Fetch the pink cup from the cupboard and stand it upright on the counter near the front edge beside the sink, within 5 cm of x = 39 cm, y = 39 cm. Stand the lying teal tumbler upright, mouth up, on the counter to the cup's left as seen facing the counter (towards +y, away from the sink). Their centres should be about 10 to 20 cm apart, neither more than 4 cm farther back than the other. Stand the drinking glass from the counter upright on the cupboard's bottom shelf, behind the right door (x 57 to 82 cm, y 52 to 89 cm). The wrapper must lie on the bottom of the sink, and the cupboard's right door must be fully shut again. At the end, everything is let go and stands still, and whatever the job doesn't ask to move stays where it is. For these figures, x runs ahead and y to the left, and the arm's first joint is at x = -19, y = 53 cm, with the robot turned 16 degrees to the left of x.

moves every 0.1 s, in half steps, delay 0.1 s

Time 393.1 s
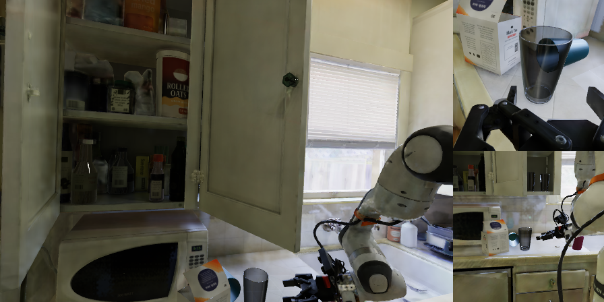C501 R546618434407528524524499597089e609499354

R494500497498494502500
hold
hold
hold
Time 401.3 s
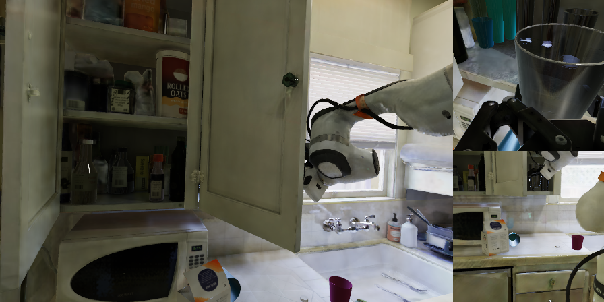C501 R537530456439528574577500564075e612483311

R502504500
hold
hold
hold
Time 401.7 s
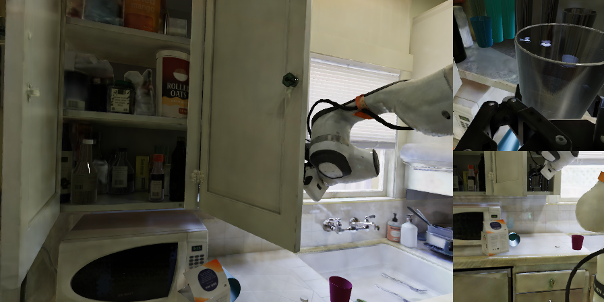C501 R538530456439528574577500564075e612483312

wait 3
R482502520
R465502542
R449502563
R439504580
R436506590
R436506592
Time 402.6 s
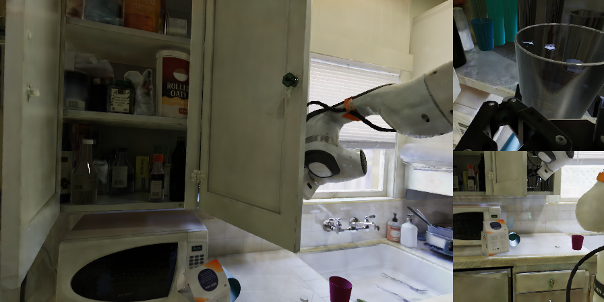C501 R531531462438528573576500565075e609484318

R436504592
R434502591
R434500589
R434500585
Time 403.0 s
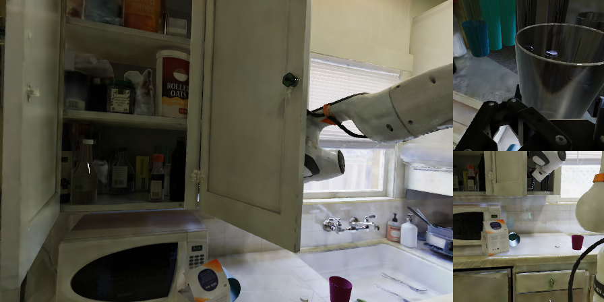C501 R523532473438528573576500565075e603488330

R449500565
R453500557
R458500550
R463498546
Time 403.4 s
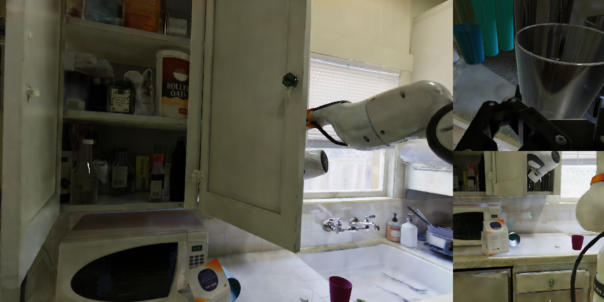C501 R516532482438529573576500565075e598493340

R465498540
R472498531
R478504522
R482510516
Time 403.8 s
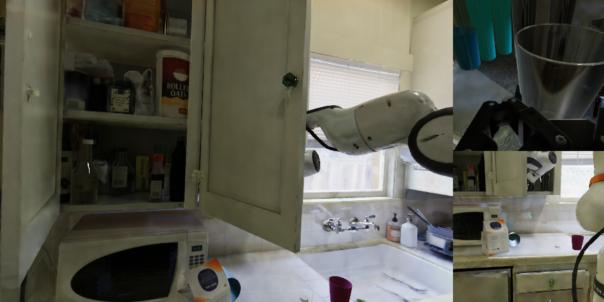C501 R513533487438528573576500565075e596496345

R483514510
R485516510
R485516508
R487514507
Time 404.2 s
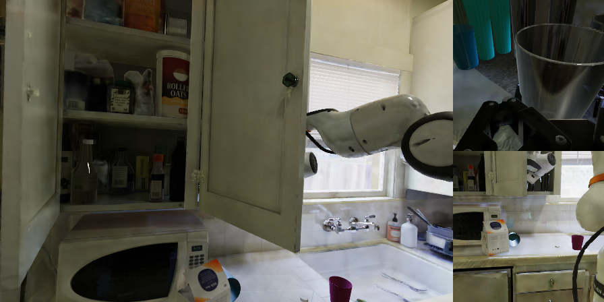C501 R512535489438529573576501565075e595497346

R487508505
R490502503
R490500501
R492500501
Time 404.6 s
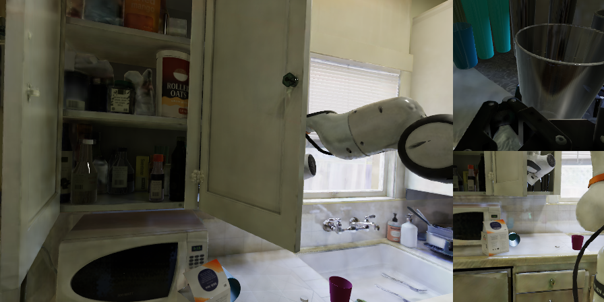C501 R511536490438529573576502564075e594498347

R492500501
R494500501
R496500502
hold
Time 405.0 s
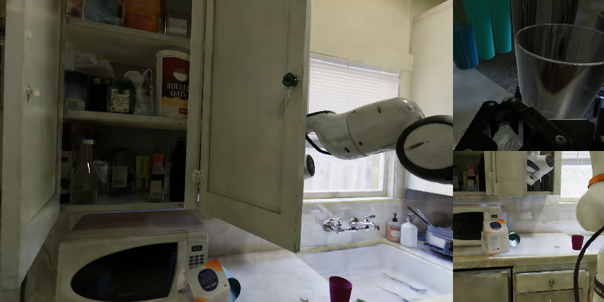C501 R510536489438528573577501564075e593499348

hold
hold
hold
hold
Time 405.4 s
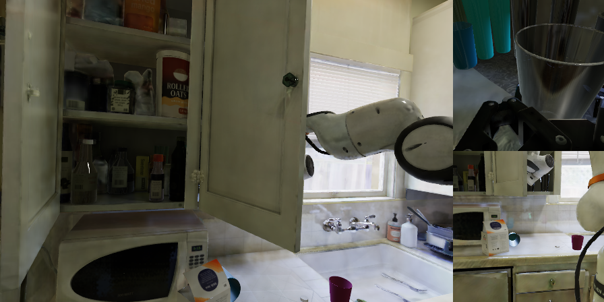C501 R510536490439528574577500564075e593499348

hold
R500500498500500502514
R500500498500500502514
R500500498500500500514
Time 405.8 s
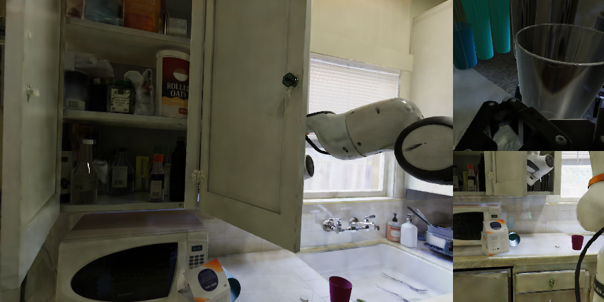C501 R510536490439528574577500564077e593499348

R500504498500500500509
R500512496
R502514496
R502512496
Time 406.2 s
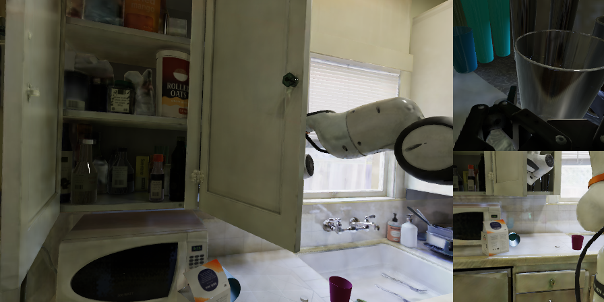C501 R510535490439527574577500564089e593499348

R502510496
R500510496
R500508498
R500504498
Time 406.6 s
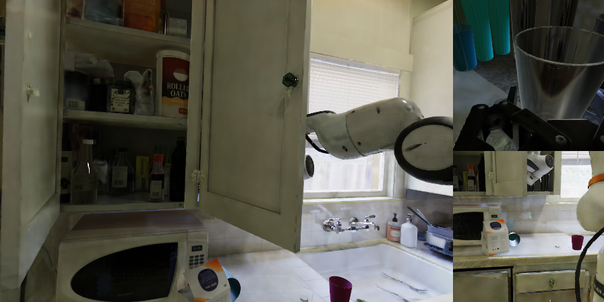C501 R510536490439527574577500563089e593499348

hold
hold
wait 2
R519496476
R539496454
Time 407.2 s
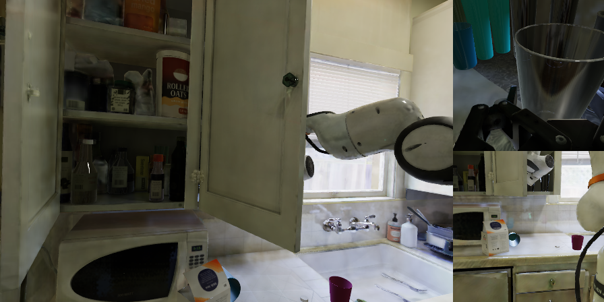C501 R510536490439528574577500563089e593499347

R556492432
R565484417502494496500
R569478405503488492500
R569480399503486490500
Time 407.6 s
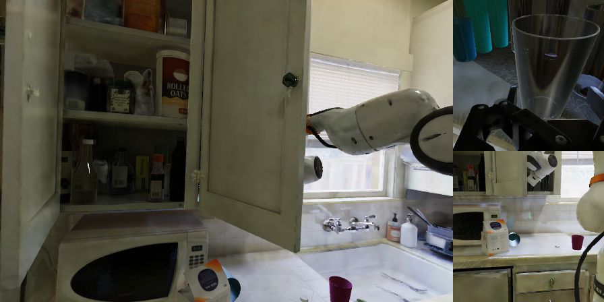C501 R516537484440528575578499563089e597494342

R566486395504482484500
R562492390504478480500
R556498389502476478500
R551502385500474478500
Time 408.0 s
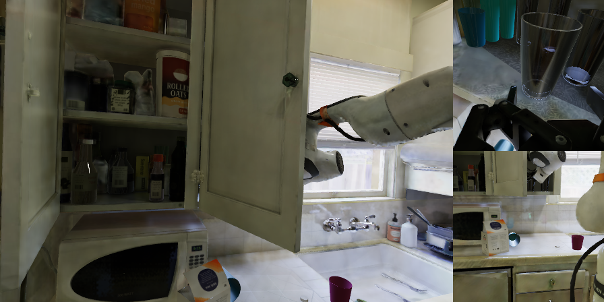C501 R526534472438531572573490567089e604487329

R545506382500474478500
R541508380501474476500
R538512377501474476500
R536512377499474474500
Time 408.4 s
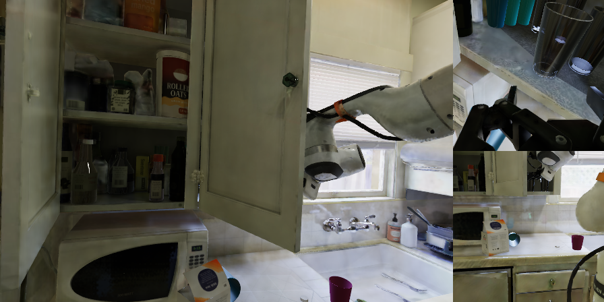C501 R532535459435537566563479574089e610483316

R535512379499476474500
R537512381501476474500
R537514381501476474500
R537514383501476474500
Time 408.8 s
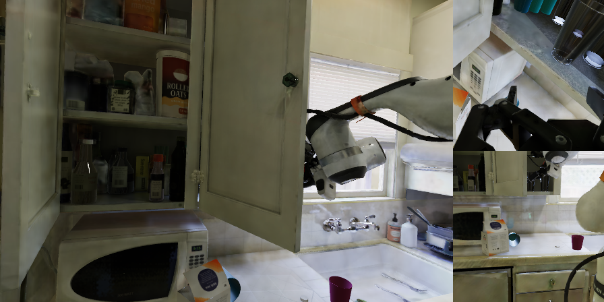C501 R537536444433545559551469581089e616482302

R537514383501476472500
R537514383501478472500
R537514385501478470500
R539514386501480470500
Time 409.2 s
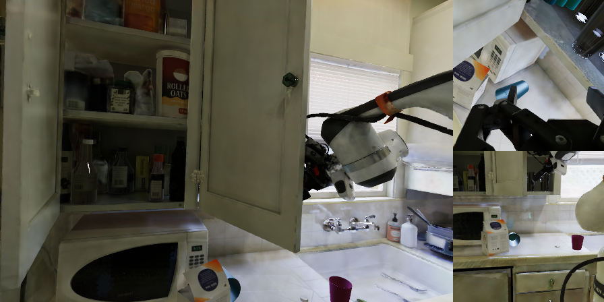C501 R541538429432552552535461585089e620484289

R539516386501480470500
R538516388503480468500
R540518390503482468500
R540518392504482466500
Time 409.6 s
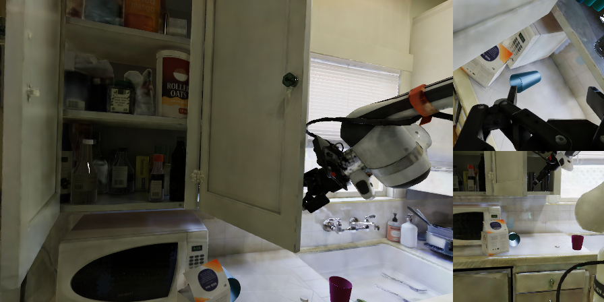C501 R546539415433559545519455587089e624488275

R542518394504484466500e514558395
R544518394504484466500e513564397
R544518396504484466500
R546518396504486466500
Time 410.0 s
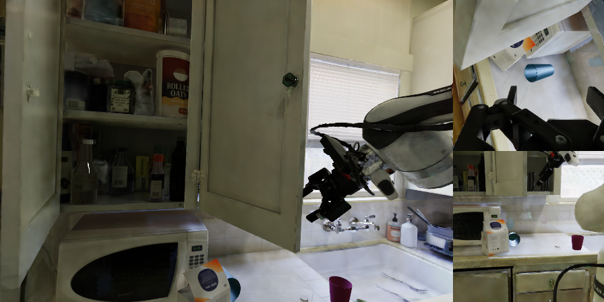C501 R550540400437567539501451587089e627495262

R549518401506486466500
R551518401506486466500
R551520403506486466500
R551520405506488464500
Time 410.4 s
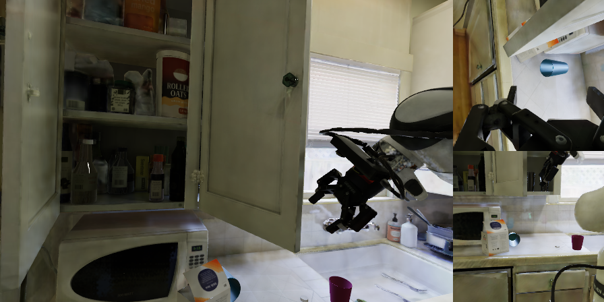C501 R554542385442574533484450585089e630505250

R549520405508488465500
R544518406510488463500
R528518407510492461500
R514518405511496457500
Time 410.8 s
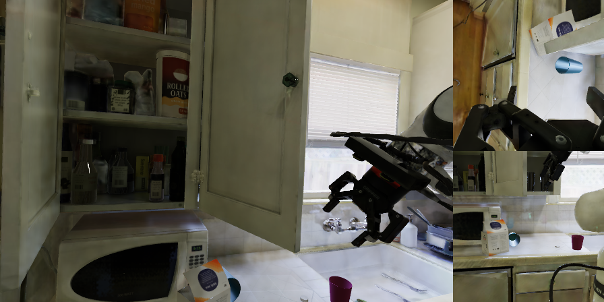C501 R559543370450581530469451581089e633516240

R504516410511500457500
R484512424513508457500
R465506436513516457500
R454502445513522457500
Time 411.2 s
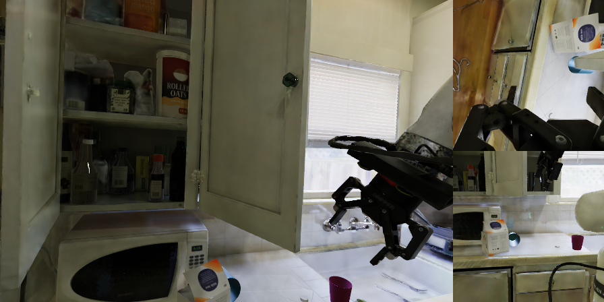C501 R556546356463587532456453577089e634526234

R440498463513526455500
R430494480513530455500
R436492495510528461500
R438492531508530461500
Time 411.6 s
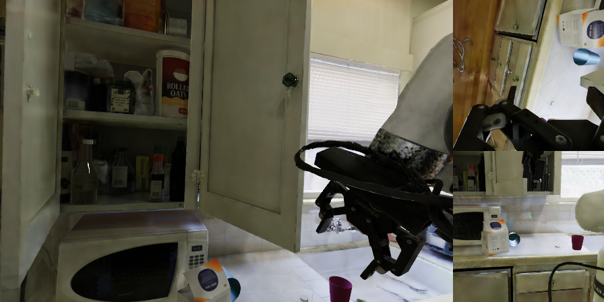C501 R547546347481589541454455577089e628529232

R439492562506528460500
R441492578506528462500
R450494593504526466500
R461494602503524468500
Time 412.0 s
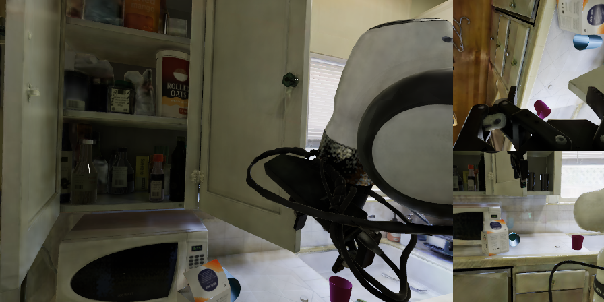C501 R539546353499588547456458579089e614524234

R472492591503520474500
R501492585504510482500
R526494577505502489500
R541496569505496492500
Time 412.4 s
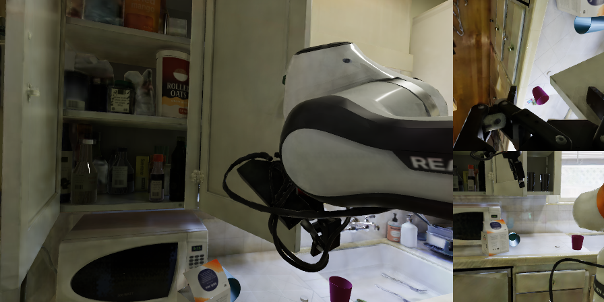C501 R537546365512587548458461582089e600517240

R555498570505488492500
R566500578507486493500
R571502582509482491500
R571506584509482491500
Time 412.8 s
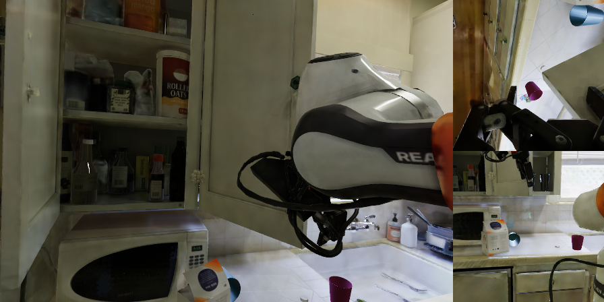C501 R544544374510586550454460579089e601514242

R569508586509480491500
R565508586507480491500
R561508589507480491500
R558506591507480491500
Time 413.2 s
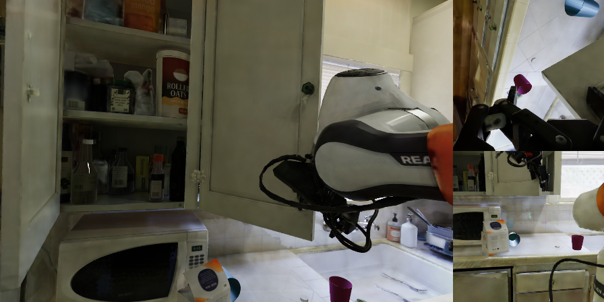C501 R554544385507584554446457573089e602512244

R554506594507480491500
R552506598507480491500
R549506602507482491500
R547506604507482489500
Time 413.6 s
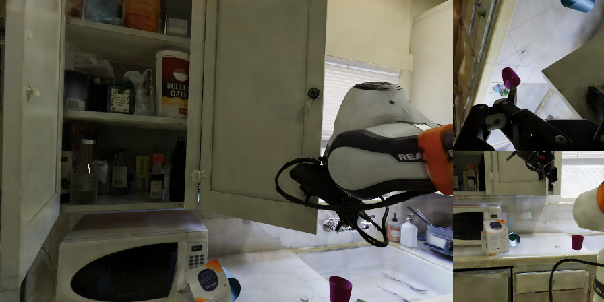C501 R562545397502582558439455565089e604506249

R545506607507482489500
R540504611507482489500
R536504611507480491500
R532504614507480491500
